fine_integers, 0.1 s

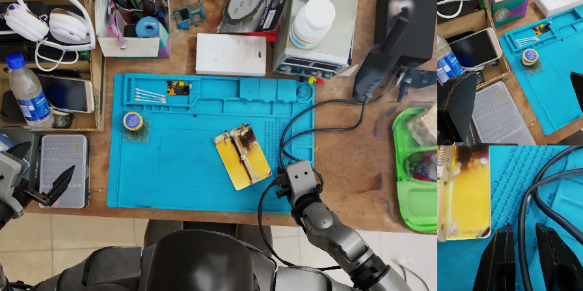R 194 -152 18, 62 31 -72, 45 -89 0, 19. L 160 281 217, 73 -32 -60, -36 -93 5, 80. Camera 152 15 853, 9 -2 -100, 10 -99 3
19417,-15223,1775,-26845,-6452,-10917,1949,16006,28073,21742,25999,-4545,12804,7980

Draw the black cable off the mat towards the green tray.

19285,-15048,1235,-26783,-6491,-10923,1918,16011,28071,21752,26000,-4553,12807,7980
